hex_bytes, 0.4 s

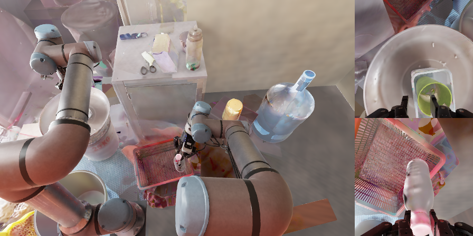R -10 918 368, -35 86 -38, 74 1 -67, 31. L -517 689 618, -12 99 -6, -50 -11 -86, 36. Camera 1202, -2 83 55, 100 2 0

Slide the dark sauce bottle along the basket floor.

8008027F8800800800FEF7D080084A8038127D5980
